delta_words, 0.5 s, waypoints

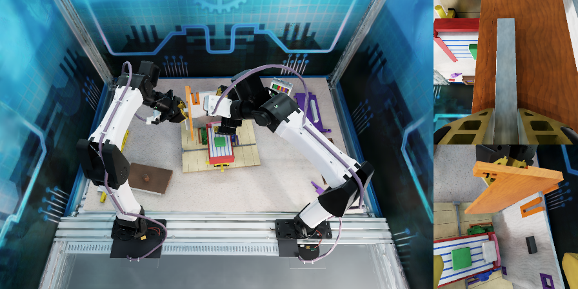R -9 619 461, -62 65 44, 9 -50 86, 92. L -130 705 515, 66 74 8, -11 -1 99, 16. Camera 942, -2 88 48, 100 2 0

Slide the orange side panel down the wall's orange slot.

R right 0 open 1 L right 16 up 7 away 3 cw 1 tipright 3 close 16
